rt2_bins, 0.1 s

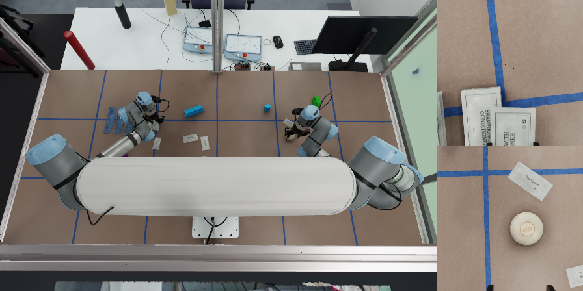R 427 -459 140, 0 0 -100, -5 -100 0, 58. L 563 387 42, 0 0 -100, -14 -99 0, 46. Camera -160 4 1564, 35 -1 -94, -1 -100 1

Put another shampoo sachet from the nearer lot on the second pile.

0 128 128 128 128 128 128 87 128 128 126 128 128 128 185
